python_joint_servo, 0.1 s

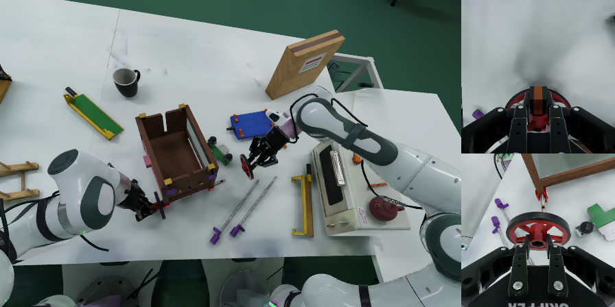R joints -62 45 76 -112 -2 103 -82, 474 -215 115, -47 53 -70, 88 32 -35, 27. L joints -10 -15 -25 -155 -52 138 -107, 323 121 54, -9 -43 -90, 88 39 -28, 23. Camera 150 11 868, 43 -18 -89, -2 -98 19
right.servo_j([-1.088, 0.787, 1.322, -1.946, -0.043, 1.796, -1.437])
right.gripper.move(0.027)
left.servo_j([-0.168, -0.254, -0.443, -2.707, -0.908, 2.415, -1.865])
left.gripper.move(0.023)

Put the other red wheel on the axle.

right.servo_j([-1.115, 0.915, 1.309, -2.006, -0.009, 1.876, -1.540])
right.gripper.move(0.000)
left.servo_j([-0.167, -0.249, -0.443, -2.728, -0.905, 2.424, -1.848])
left.gripper.move(0.000)
